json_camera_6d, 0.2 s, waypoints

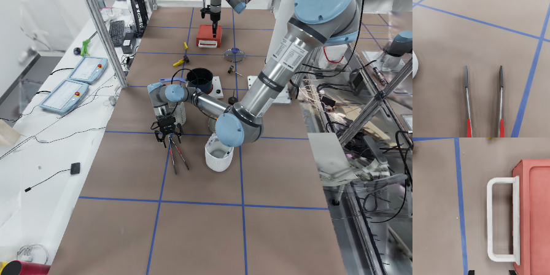R 64 -784 1616, 0 57 82, 10 -82 57, 40. L -179 37 1135, 23 91 33, -93 31 -21, 75. Camera 1017, 0 -57 -82
{"right": {"position": [0.064, -0.784, 1.616], "rotation": [-0.995, -0.082, 0.060, 0.102, -0.818, 0.566], "gripper": 0.040}, "left": {"position": [-0.179, 0.037, 1.135], "rotation": [0.294, 0.264, -0.919, -0.929, 0.307, -0.209], "gripper": 0.075}}

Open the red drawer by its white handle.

{"right": {"position": [0.052, -0.778, 1.628], "rotation": [-0.995, -0.081, 0.059, 0.101, -0.818, 0.567], "gripper": 0.040}, "left": {"position": [-0.178, 0.038, 1.135], "rotation": [0.294, 0.263, -0.919, -0.928, 0.307, -0.210], "gripper": 0.075}}
